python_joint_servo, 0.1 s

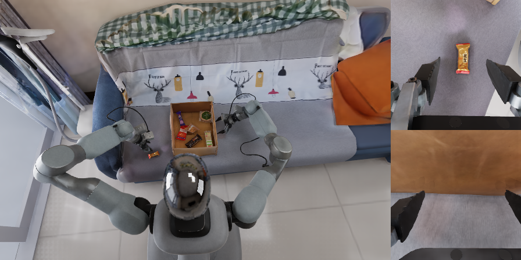R joints 15 51 -60 47 41 9 -74, 584 -173 47, -5 70 -71, 100 7 0, 92. L joints -83 -41 135 -109 -73 26 33, 425 253 126, 10 -24 -96, -94 -34 -1, 56. Camera -84 -27 1313, 46 0 -89, -3 -100 -1
right.servo_j([0.253, 0.897, -1.046, 0.819, 0.721, 0.165, -1.294])
right.gripper.move(0.092)
left.servo_j([-1.445, -0.716, 2.351, -1.895, -1.269, 0.452, 0.584])
left.gripper.move(0.056)

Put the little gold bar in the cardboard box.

left.servo_j([-1.386, -0.699, 2.369, -1.883, -1.243, 0.415, 0.550])
